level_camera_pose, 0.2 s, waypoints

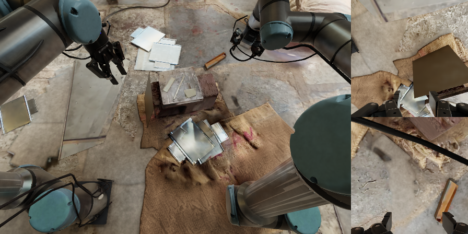R 304 567 549, 6 98 17, -82 -4 57, 79. L -201 459 340, 28 90 -33, 38 21 90, 49. Camera 776, -1 93 38, 100 1 0
R576642387506598517418496557079 L450615335528590467538521590049

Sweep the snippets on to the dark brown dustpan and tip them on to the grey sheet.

R566658405504600507429498570069 L465624337510588453573526563039
